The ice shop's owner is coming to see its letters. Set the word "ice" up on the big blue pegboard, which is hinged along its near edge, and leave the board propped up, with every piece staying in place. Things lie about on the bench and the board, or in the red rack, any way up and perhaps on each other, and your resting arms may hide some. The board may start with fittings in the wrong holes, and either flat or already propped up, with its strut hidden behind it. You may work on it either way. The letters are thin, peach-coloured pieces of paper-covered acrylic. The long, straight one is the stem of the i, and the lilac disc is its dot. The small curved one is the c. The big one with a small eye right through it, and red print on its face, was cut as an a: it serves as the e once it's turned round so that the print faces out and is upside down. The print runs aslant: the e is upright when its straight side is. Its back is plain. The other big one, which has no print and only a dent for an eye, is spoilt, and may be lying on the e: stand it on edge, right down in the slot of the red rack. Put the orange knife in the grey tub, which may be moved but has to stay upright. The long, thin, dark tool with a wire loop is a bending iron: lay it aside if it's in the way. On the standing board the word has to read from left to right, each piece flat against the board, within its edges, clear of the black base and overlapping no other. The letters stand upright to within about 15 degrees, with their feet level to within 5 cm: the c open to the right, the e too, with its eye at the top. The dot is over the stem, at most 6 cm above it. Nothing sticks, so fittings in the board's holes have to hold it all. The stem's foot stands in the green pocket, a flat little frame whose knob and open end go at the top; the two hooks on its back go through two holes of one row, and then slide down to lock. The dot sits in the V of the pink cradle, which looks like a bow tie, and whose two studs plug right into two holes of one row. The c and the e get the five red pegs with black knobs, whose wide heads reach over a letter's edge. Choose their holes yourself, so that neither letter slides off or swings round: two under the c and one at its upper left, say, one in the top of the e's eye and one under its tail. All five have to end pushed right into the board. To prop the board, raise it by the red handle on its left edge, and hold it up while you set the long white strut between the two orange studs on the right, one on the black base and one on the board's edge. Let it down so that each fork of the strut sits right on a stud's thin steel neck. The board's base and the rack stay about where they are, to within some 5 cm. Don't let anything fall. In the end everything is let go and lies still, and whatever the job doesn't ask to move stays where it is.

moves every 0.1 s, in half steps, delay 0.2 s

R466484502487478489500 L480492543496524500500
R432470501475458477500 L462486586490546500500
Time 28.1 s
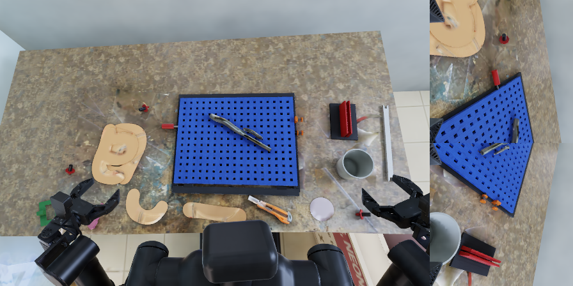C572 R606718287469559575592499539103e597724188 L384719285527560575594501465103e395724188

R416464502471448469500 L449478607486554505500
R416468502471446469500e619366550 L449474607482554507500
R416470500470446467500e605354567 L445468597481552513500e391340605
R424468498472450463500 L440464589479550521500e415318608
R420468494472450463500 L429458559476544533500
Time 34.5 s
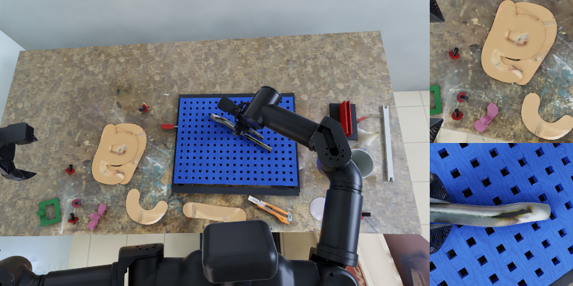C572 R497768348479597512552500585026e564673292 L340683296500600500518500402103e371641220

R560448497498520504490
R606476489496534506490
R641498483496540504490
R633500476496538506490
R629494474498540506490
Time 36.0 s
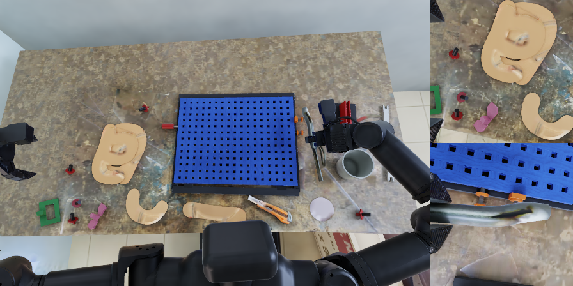C572 R579761332497596526600501508026e619673254 L340683296500600500518500402103e371641220

R520570489498508498490
R500562492
R502550498
R500526500
R500510500
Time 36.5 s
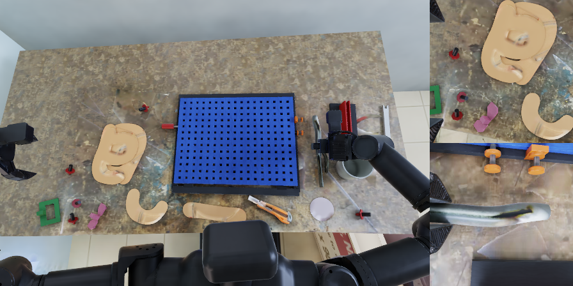C572 R584776330500597526600500501026e621676250 L340683296500600500518500402103e371641220

hold
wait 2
R500500502500500500518
R500500500500500500518
R500500500500500500516
R500500500500500500507
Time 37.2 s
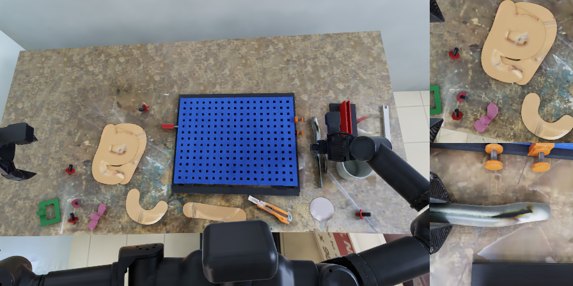C572 R584777330500597525600500501037e621677251 L340683296500600500518500402103e371641220

hold
hold
hold
R500474494 L502552504498506500475
R499450486 L504604510496512500475
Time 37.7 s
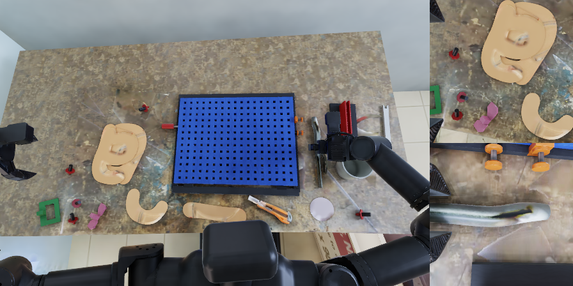C572 R584777330500597525600500501043e621676250 L340683296500600500518500402103e371642220

R499434488 L510634508494514496478
R502432490 L514630505494514496490e492522504
R500458496 L516628503494514496500e496514506
R500484500 L512630493492514498500
L514634493496514498500
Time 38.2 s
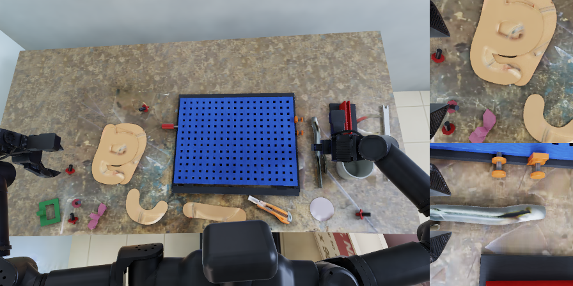C572 R584765327500597525600500500043e623674247 L343712299500600497507497400078e368649220

L518634495498514498500
L518630493498512498500
L520630493500512498500
L522632491502514498500
L522632489502514498500
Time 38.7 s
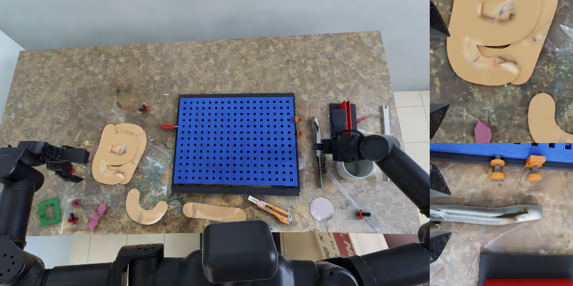C572 R584765327500597525600500501043e623674246 L346744299500600496495496400078e366658222

L521632487502512498500
L523634487504510500500
L516600489502506500500
L512566491
L502530502
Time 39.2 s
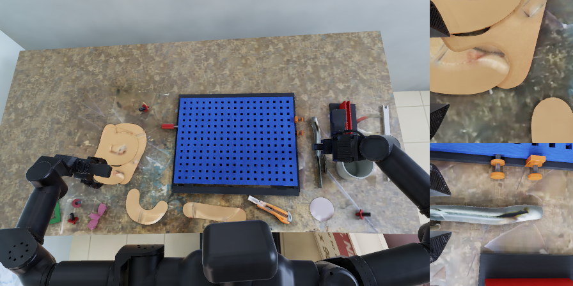C572 R584765327500597525600500501043e623674246 L350774296500600499485499401078e365668224

L502510504
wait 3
L500502502
L500504502
L500506502
L500506502500498500500
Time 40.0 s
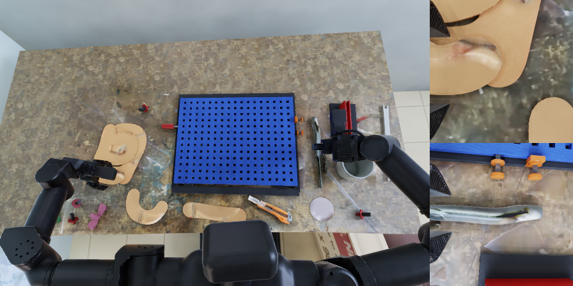C572 R584765327500597525600500501043e623674246 L350778297500600500485500401078e365673224

L500506502
L502504502500498500500
L502504502
L502504500502498500500
L502506500
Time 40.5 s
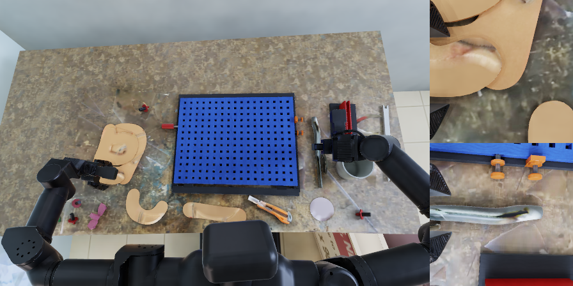C572 R584765327500597525600500501043e623674246 L350779297500600500486500401078e365674224

L500506496
L500506498
L500506500
L500508500
L500508500
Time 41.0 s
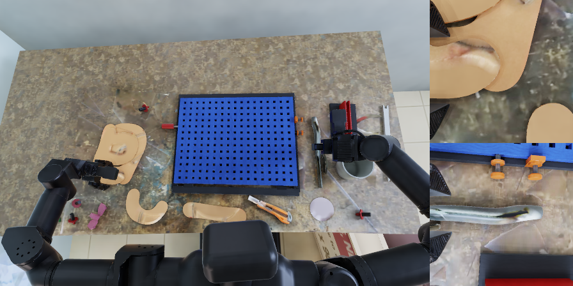C572 R584765327500597525600500501043e623674246 L351780297500600501487501401078e365674224

L500500500
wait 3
L500496500
L500490500
L498492500500500500485
L498496500500500500485
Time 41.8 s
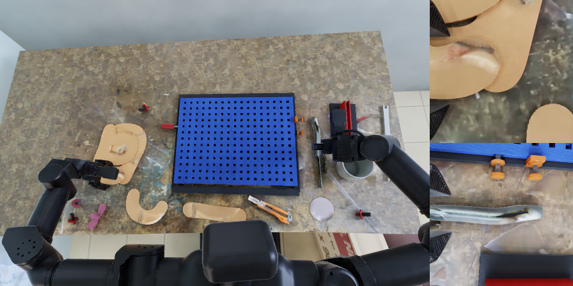C572 R584765327500597525600500501043e623674246 L351779297500600501487501401079e365674224

L500500500500500500488
hold
hold
hold
hold
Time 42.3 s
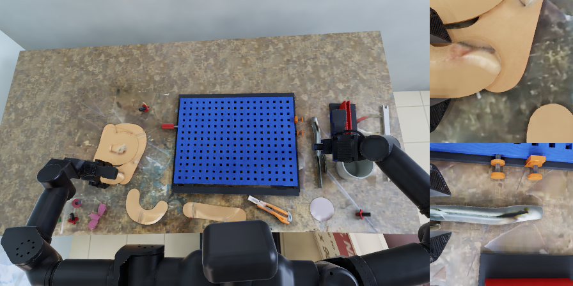C572 R584765327500597525600500501043e623674246 L351779297500600501487501401066e365673224

L500500498500500500484
L500500498500500500484
L500500500500500500485
L500500500500500500485
L500500500500500500485
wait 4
L500476500
L500452500
L511434512500506502490
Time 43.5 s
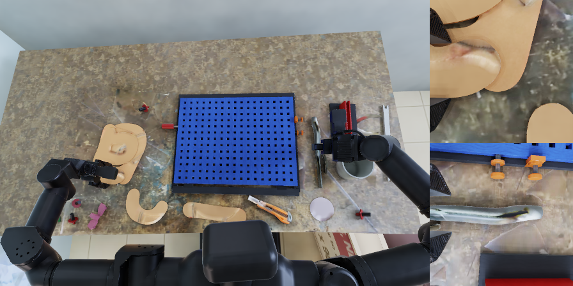C572 R584765327500597525600500501043e623674246 L351778297501600500487500401065e365672224

L527430521500512502490
L574438543502524500490
L605446557502534498490
L633466560504538494490
L641482555506536492490
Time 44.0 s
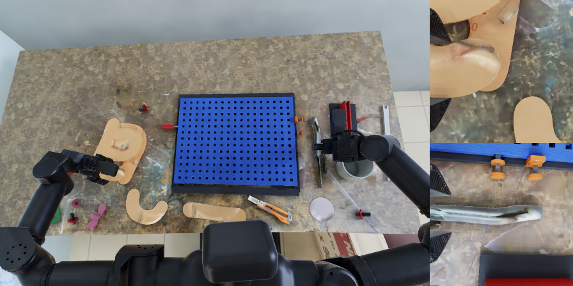C572 R584765327500597525600500501043e623674246 L363764302499600498472497404065e366671225

L642492547504532492490
L640494547504530492490e528620539
R482480495501498514500 L640494545506528492490e534604546
R465462488501496526500 L642492541506528492490
R463448486504496536500 L638490536504526494490
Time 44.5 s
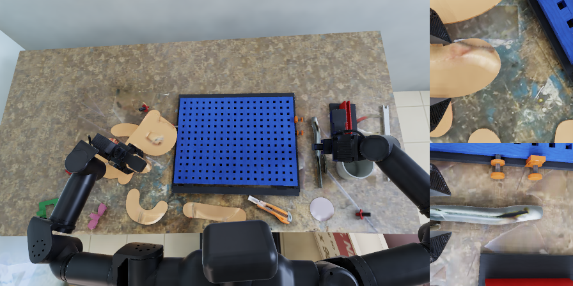C572 R582764326496597525600504501043e624673244 L395762311502600498446499416065e370692232

R463446482504496544500 L638488536506526494490
R473448479502500546500 L640486531506526494490e543536566
R479452479502502546500 L641486527504524496490e547526570
R481452479502502546500 L641486525506524500490
R481452479502502548500 L647486525506526498490
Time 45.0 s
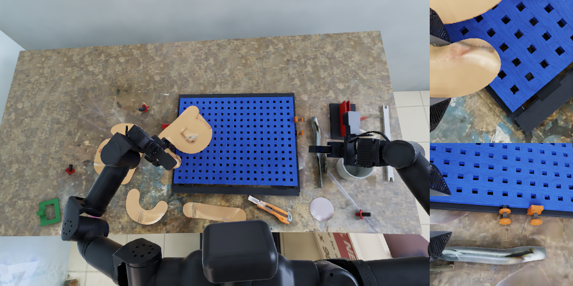C572 R572751320459587526591542505043e627672235 L428762317505600498430502429065e381707246

R481454481500504550500 L651490517504526494490
R485458481500504548500 L651490515506522492490e565510569
R483464481500504548500 L649488511505518488490e559500561
R481466485498506546500 L645482509505518486490
R476474503500508544500 L646476505505516480490
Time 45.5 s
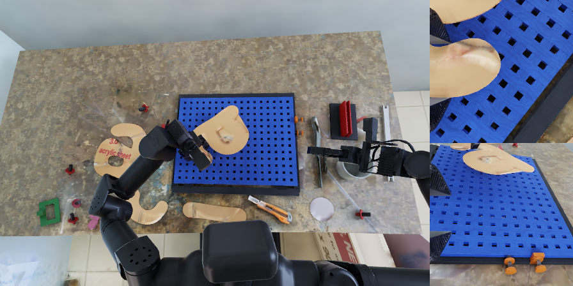C572 R565738315425559528563578505043e628672227 L463760321509600500418508444065e397713262

R471478517500508544500 L648474503505514476490
R467496532500508536500 L644470501505512474490e554492541
R466510546501508526500 L644468501507512474490e552486540
R479512527501504512500 L582478502505508488490
R494510506 L530490501
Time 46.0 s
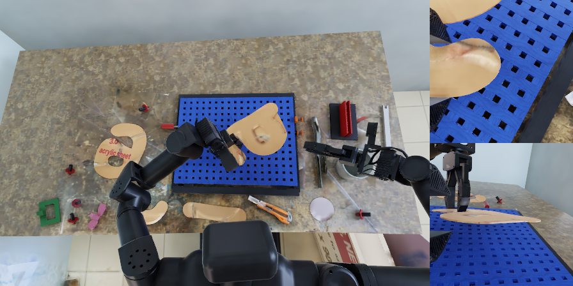C572 R557732321411530535533594504043e628674228 L499755321530596502415527454064e410714271

R502504502 L500498504
L500496504
L500496502
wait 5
R474516507498500502500
R447530513496500504500
R442530509
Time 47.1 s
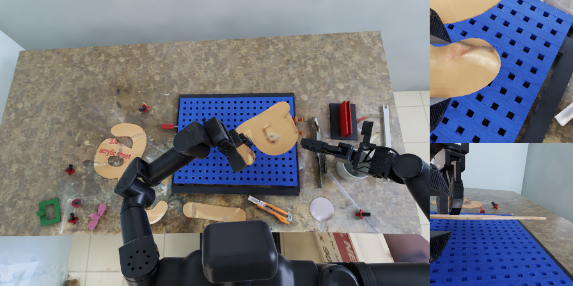C572 R556734324411528536531595503043e627675232 L502754321531595502415529455064e413713274

R456518506
R472508507
R478506503
R488504501500500500460
R494502498500498500460
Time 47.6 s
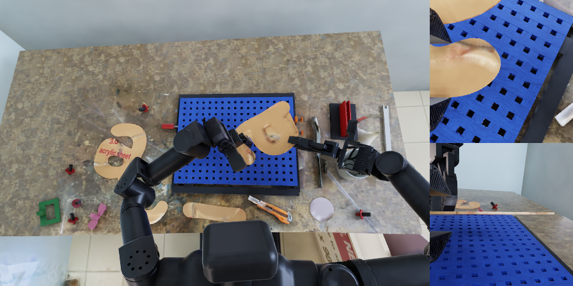C572 R546738326410528535530595502043e626677237 L502754321531595502415529455064e413713274

R498502498498498500467
R498502498498500500487
R500500500
hold
hold
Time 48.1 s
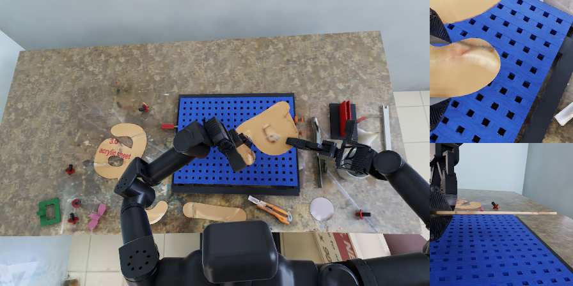C572 R545738326410528534530595501003e626677238 L502754321531595502415528455064e413713274

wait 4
L500500500500500500515
L500498500500500500515
L500500500500500500512
L498502498500500500505e492488504
Le492488504
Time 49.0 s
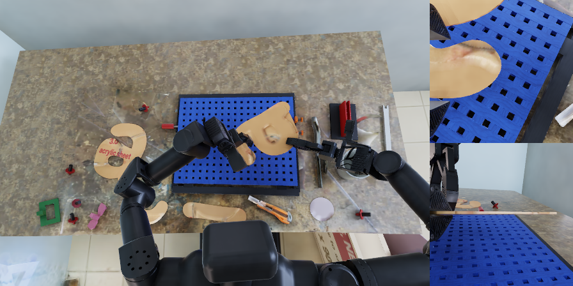C572 R545739326410528534530595501003e626677238 L503753321532595503416530455077e413713274

L494504500
L496504498
L496506496
L498506496
L498506496
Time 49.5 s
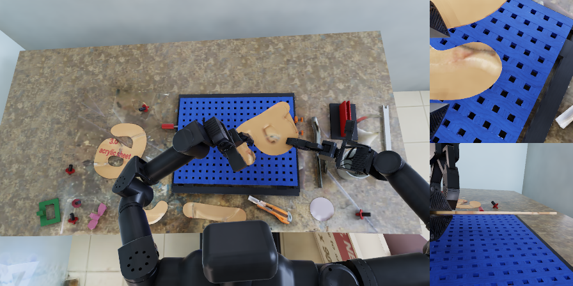C572 R545739326410528534530595501003e626677238 L503753322532595503416530455077e411711274

L496506496
L496506496
L498506496
L498506496
L498506496
L496506496
L496506496
L498504498
L498504498
L498504498
L498504498
L498504496
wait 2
L490476498
L480448499
R516478507527490489499 L444436505
R533454514553480477499 L414440504e423450486
R541434524561478475499 L392448505e409442474
R539434524561478475499 L384446509
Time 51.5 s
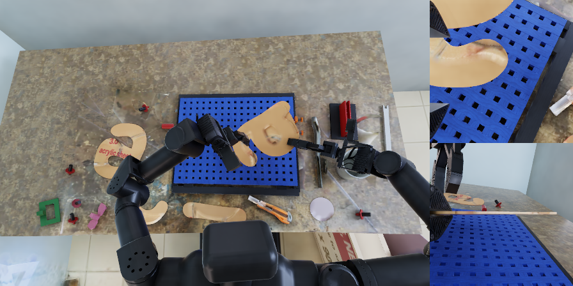C572 R549734327410530532539588526003e626676236 L491742320532595501415529456077e404706273

R539438522561476475499 L428468507
R541438520559476473499 L472488507
R541442520557476471499 Le486476501
R543442520559476469499 Le486470503
R543448518557476467499 L494496504
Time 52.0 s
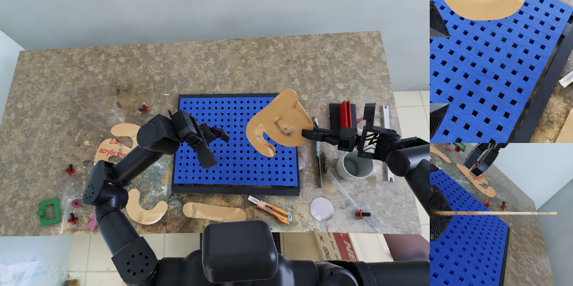C572 R559722331411536528545555571003e627673232 L480737320532595502415530455077e394699270

R543454518554476465499 L496496504
R543462518552476461499
R545468518550476460499 Le490480500
R543476516548476458499 Le488476501
R543482516546476456499 L494498504
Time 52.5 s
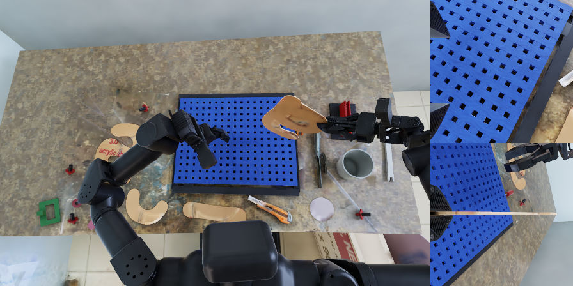C572 R570712334419552528533500594003e628671230 L480737320532595502415530456077e392696270

R545488516544476452499
R545492516544476452499
R543496516542476452499
R545500516538476450499 Le492484498
R543502516538474450499 Le492482500
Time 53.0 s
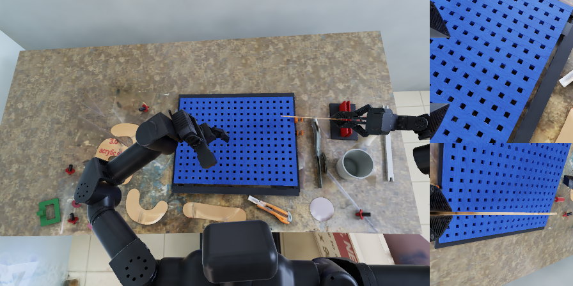C572 R581711337440571536500455589003e628670229 L480736321531595503415529456077e391693270

R543502516538474448499 L496498502
R543506516536474448499
R541504516534472448499
R543506516532470448499
R543506516530468449499
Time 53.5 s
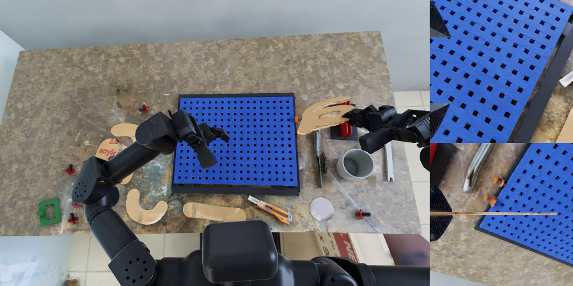C572 R593714341468581549453441566003e628669229 L479736321531595503415529455077e391691270

R543506516528468449499 Le494486500
R543504516528468449499 Le494484500
R541504516524468449499
R541504514520466447499
R531502513514472457499
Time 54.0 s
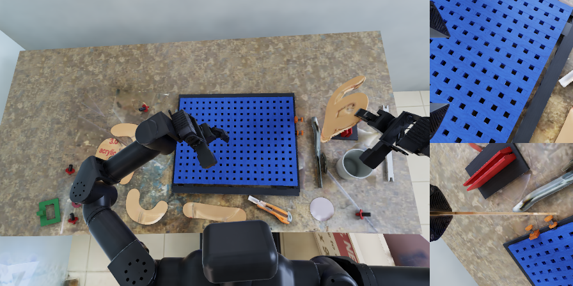C572 R605717345491578562413463533003e628669228 L480736321531595503415529455077e390689270

R520500509510478467499
R520500509509480472499
R522500507509480472499
R516512505507484478499
R508526504503488484499
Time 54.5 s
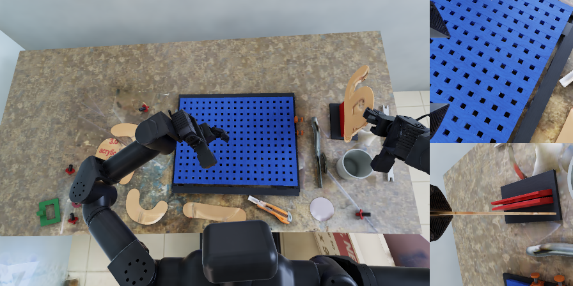C572 R614718347503572569401493511003e628669227 L480736321531595503415529455077e390689271

R502526502502494492499
R498514498 Le496490498
R498504498 Le496490498
hold
hold
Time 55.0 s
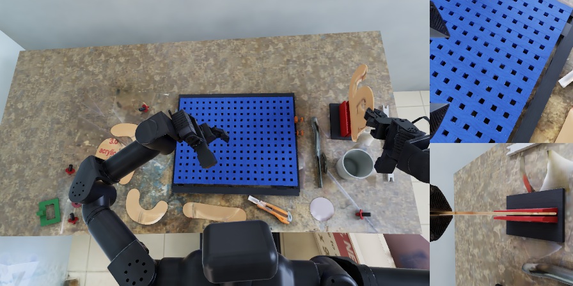C572 R615720348504570571400501506003e628669226 L480736321531595502415529455077e390688271

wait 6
R500510502
R498520502
R498532500
R498538498
R500542496
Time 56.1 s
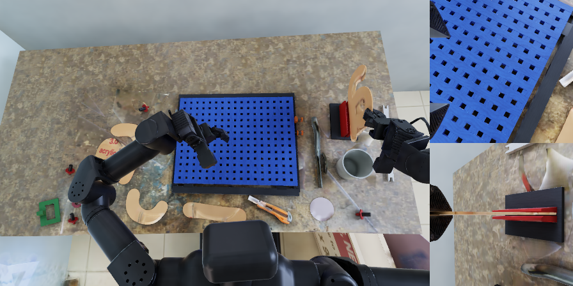C572 R614724348504570571400500506003e628670226 L480736321531595503415529455077e390688271

R498542496
R498542498
R498540498
R500532498
R498524498
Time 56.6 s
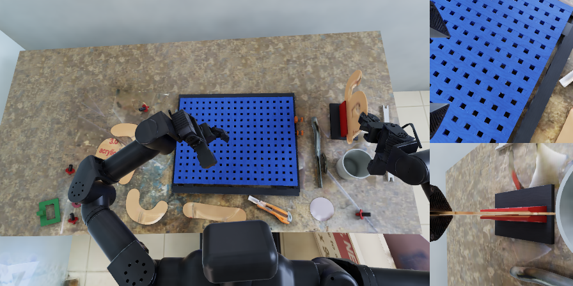C572 R615733348504570571400500506003e628671225 L480736321531595503415529455077e390688271

R498512498
R498504498
hold
hold
R500500500500500500528
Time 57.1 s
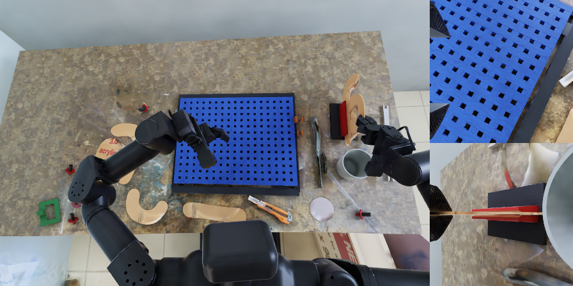C572 R614736348504570571400500506003e628671225 L480736321531595503415529455077e390688271

R500500500500500500528
R500500500500500500523
R500502500500500500509
hold
hold
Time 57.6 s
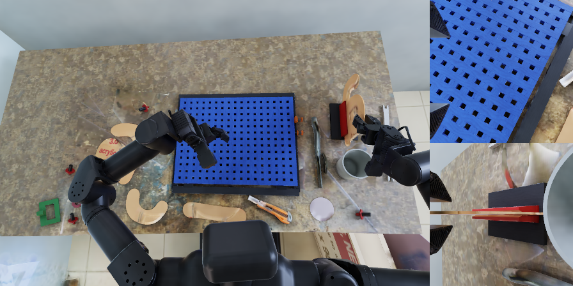C572 R614736348504570571400500506029e628671225 L480736321531595503415529455077e390688270

hold
R499484480 L459516526524516507465
R498466462 L416532552549534516465
R498450458 L389540561553540522472
R498448460 L385540562551540522489
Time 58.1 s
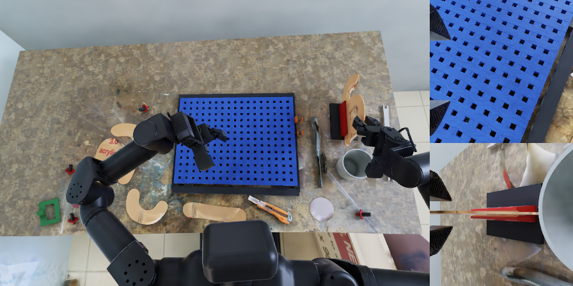C572 R614734344504571570400500506030e629671223 L473739326528595516409532473053e387687267

R499468478 L381538562549540524500e462502452
R500484494 L377538560545542526500e466504452
R500496500 L381534558539542526500
L380532556533542528500
L386526553527540531500
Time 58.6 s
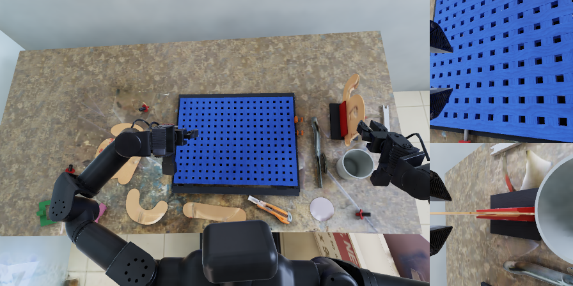C572 R614728339504570571400500506030e629671217 L444748343522585548403512523043e378686257

L392522551523538531500
L396520549518538533500
L398522545514536535500
L398520545512538537500
L396520545510540542500
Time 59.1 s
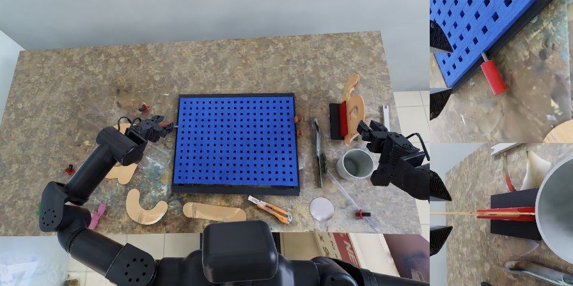C572 R614728339504570571400500506030e629671217 L417754357518580558420478556043e374684251

L390524545506540548500e502506504
L390526545502542552500e506510510
L398538541501542554500
L402544535499542556500
L443528521498522534500
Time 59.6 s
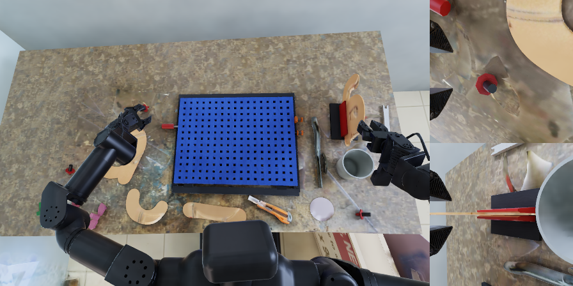C572 R614728339504570571400500506030e629671217 L390759369505581558464447577043e374684252

L482510507498504510500
L504500504
hold
hold
L501524518
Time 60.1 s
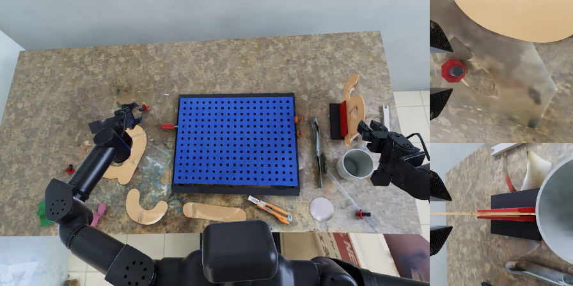C572 R614728339504570571400500506030e629671217 L383762372499582557480444580043e377685255

L502548536
L506552532
L505542524
L501528518e519492529
L501522512e515486525
L498502510500500502460
